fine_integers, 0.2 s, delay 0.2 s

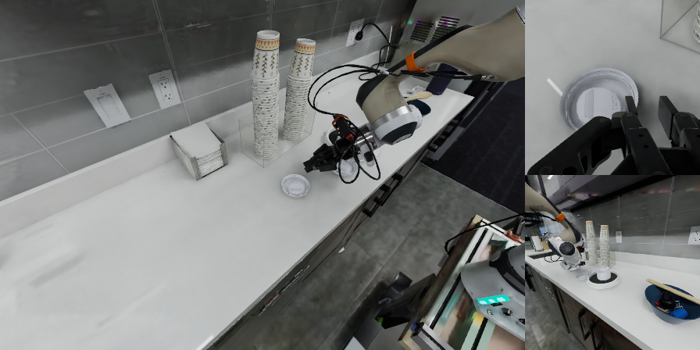R 574 145 56, 47 69 -55, 74 -65 -17, 26. Camera 271 601 579, 52 -43 -74, -63 -77 0
57372,14533,5622,-22058,-8848,-10699,2551

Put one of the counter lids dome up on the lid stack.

59246,17121,3369,-22029,-8871,-10717,2607
